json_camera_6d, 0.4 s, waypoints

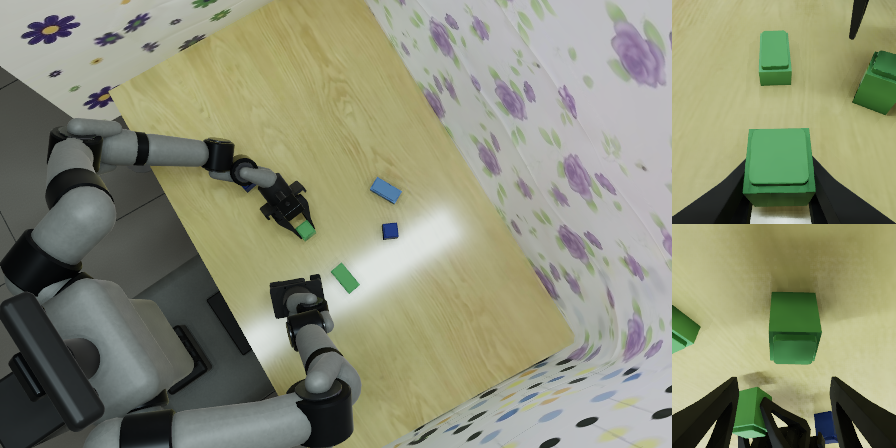R -81 126 1436, -6 -26 96, -98 18 -2, 56. L -68 12 1483, 54 75 38, -79 61 -7, 31. Camera 1512, 0 -12 -99
{"right": {"position": [-0.081, 0.126, 1.436], "rotation": [0.172, 0.949, 0.264, -0.983, 0.183, -0.017], "gripper": 0.056}, "left": {"position": [-0.068, 0.012, 1.483], "rotation": [0.286, 0.259, -0.923, -0.791, 0.608, -0.074], "gripper": 0.031}}

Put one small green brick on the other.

{"right": {"position": [-0.087, 0.134, 1.477], "rotation": [0.155, 0.953, 0.258, -0.986, 0.168, -0.026], "gripper": 0.058}, "left": {"position": [-0.068, 0.012, 1.483], "rotation": [0.286, 0.260, -0.922, -0.791, 0.607, -0.074], "gripper": 0.019}}
